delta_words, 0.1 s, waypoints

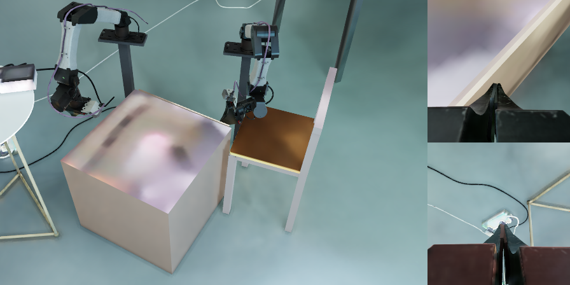R -550 1372 1427, 6 99 13, -28 14 -95, 0. L 81 1367 1394, -91 35 -22, -22 4 97, 0. Camera 1802, 3 73 68, 100 -4 0

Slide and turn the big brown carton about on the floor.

R right 4 down 2 away 4 cw 1 tipright 2 L right 2 up 14 near 28 tipnear 7
